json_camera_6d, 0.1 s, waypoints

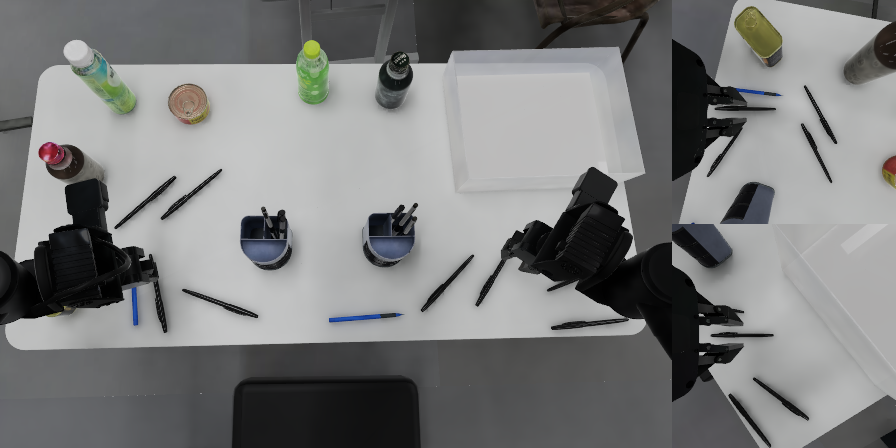R 323 60 786, -3 21 98, 82 56 -9, 29. L -329 88 754, -3 18 98, 96 -26 8, 21. Camera 847, 3 -22 -98
{"right": {"position": [0.323, 0.060, 0.786], "rotation": [0.566, -0.803, 0.186, 0.824, 0.558, -0.095], "gripper": 0.029}, "left": {"position": [-0.329, 0.088, 0.754], "rotation": [-0.268, -0.949, 0.167, 0.963, -0.258, 0.078], "gripper": 0.021}}

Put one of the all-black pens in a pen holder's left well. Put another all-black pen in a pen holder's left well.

{"right": {"position": [0.322, 0.059, 0.784], "rotation": [0.567, -0.803, 0.184, 0.824, 0.559, -0.098], "gripper": 0.030}, "left": {"position": [-0.336, 0.091, 0.756], "rotation": [-0.277, -0.942, 0.191, 0.960, -0.265, 0.086], "gripper": 0.021}}
